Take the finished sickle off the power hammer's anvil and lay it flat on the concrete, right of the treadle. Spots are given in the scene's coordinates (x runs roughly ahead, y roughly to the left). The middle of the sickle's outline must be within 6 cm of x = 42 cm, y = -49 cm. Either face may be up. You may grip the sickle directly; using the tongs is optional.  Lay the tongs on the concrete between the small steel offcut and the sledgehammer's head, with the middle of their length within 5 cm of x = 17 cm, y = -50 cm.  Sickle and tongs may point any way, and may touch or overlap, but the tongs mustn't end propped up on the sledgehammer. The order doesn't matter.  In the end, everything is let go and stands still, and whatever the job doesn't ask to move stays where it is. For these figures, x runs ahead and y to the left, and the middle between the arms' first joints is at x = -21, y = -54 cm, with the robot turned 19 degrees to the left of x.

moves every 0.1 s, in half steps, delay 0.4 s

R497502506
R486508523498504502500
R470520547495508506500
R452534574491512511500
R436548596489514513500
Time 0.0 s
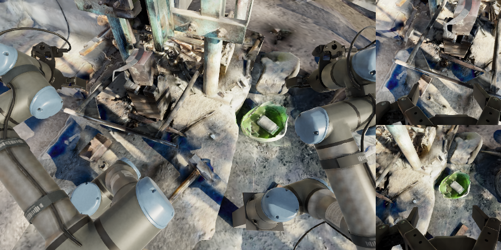C561 R601650378499586551600502499088 L392657382503589546600498497088

R419566613487518513500
R404586624485522515500
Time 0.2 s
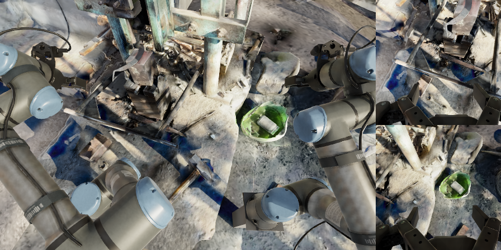C561 R599651380499587550600503498088 L392657382503589546600498497088

R390608631483524515500
R378630632481528516500
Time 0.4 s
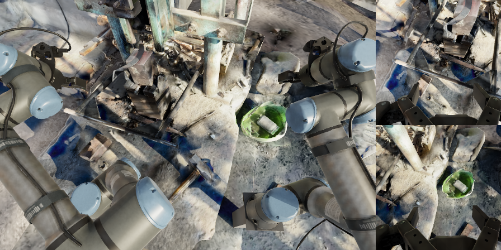C561 R595654387498588548600506494088 L392657382503589546600498497088

R368654629479530516500
R361676620477532514500
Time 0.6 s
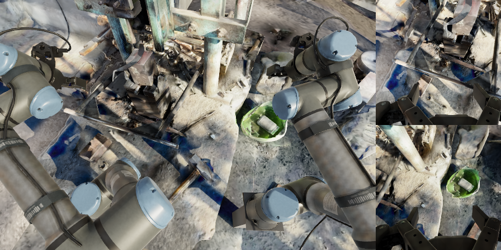C561 R587661397497590544599510487088 L392657382503589546600498497088

R358700606477532512500
R359718588477534510500
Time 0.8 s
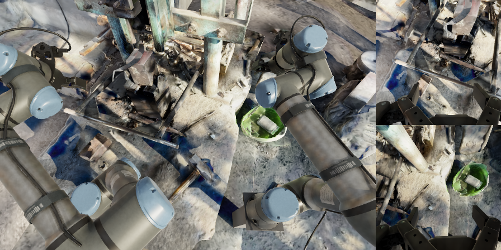C561 R578671409496592539597514479088 L392657382503589546600498497088

R363732567479536510500
R371740547479536508500
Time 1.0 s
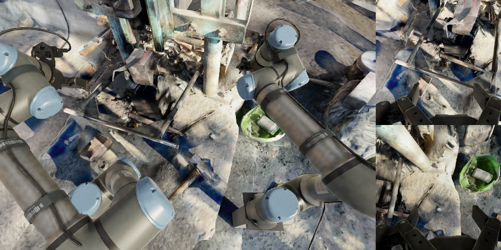C561 R566685421495594534594516469088 L392657382503589546600498497088

R382744526478534504500
R396742507480534502500
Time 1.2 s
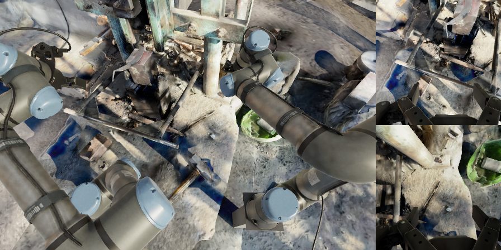C561 R553703430494596527589517458088 L392657382503589546600498497088

R411732491482532499500
R426716476484530499500
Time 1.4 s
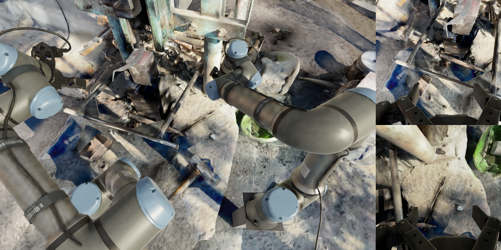C561 R541725436494598521583516447088 L392657382503589546600498497088

R441696469486526499500
R455670464488522499500
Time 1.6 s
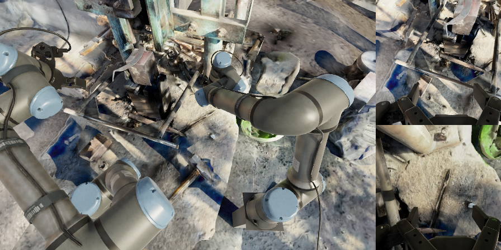C561 R530747438495599515577513437088 L392657382503589546600498497088

R469640466490518499500
R478602472492514499500
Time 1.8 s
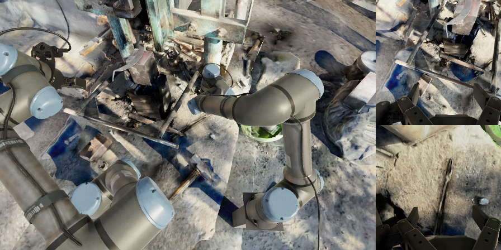C561 R522768437497599510570509429088 L392657382503589546600498497088

R486562481496508498500
R493526493
